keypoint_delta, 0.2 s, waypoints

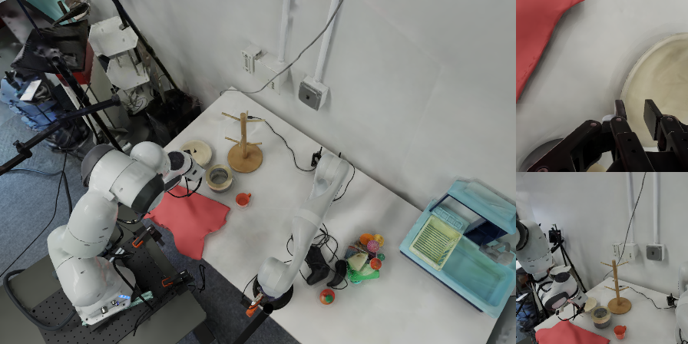R -286 1412 745, 1 91 41, -14 -41 90, 24. Camera 1484, 1 89 45, 100 -1 0

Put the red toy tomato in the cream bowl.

R509472473502499498473509480
